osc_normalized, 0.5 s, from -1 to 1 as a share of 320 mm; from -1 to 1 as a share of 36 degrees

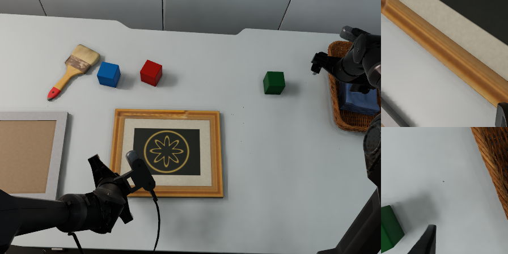R 492 -430 126, 30 -13 -94, -44 -90 -2, 99. L 214 141 64, 47 11 -88, -74 -49 -46, 0. Camera 3 1 852, 42 -5 -91, 0 -100 6

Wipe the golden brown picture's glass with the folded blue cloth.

[0.008, -0.237, 0.028, -0.234, 0.047, 0.265, -0.99, 0.002, 0.002, 0.001, 0.001, 0.003, 0.002, 1.00]
